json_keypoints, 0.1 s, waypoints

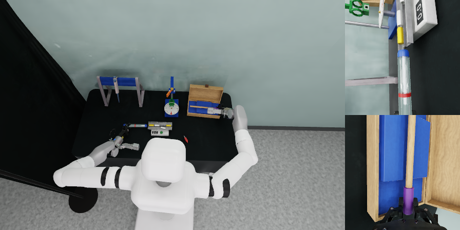R 647 -339 68, 60 28 -75, 78 -2 62, 17. L 448 317 50, 91 -27 -31, -32 -1 -95, 24. Camera -157 -39 1333, 49 3 -87, 8 -100 1
{"right": {"points": [574.7, -371.9, 158.1, 632.0, -338.5, 56.4, 661.3, -339.0, 79.6]}, "left": {"points": [338.3, 349.7, 87.5, 440.7, 317.4, 29.6, 454.8, 317.6, 71.0]}}

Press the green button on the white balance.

{"right": {"points": [573.5, -370.8, 153.7, 635.8, -338.4, 55.6, 654.6, -338.6, 70.4]}, "left": {"points": [342.8, 346.4, 89.7, 448.8, 313.5, 42.5, 456.5, 313.7, 66.3]}}
